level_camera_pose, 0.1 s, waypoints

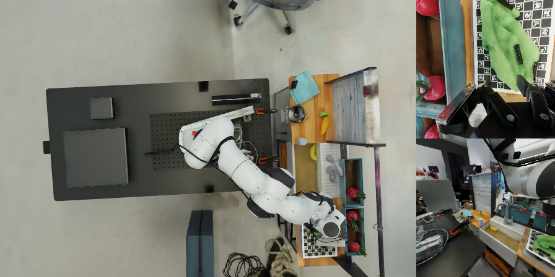R 618 1859 -512, 24 96 -16, -97 24 -6, 47. Camera 2009, -1 100 -3, 100 1 0
R654965122524596484403524494047

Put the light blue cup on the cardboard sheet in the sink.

R659965140530595492405530493047
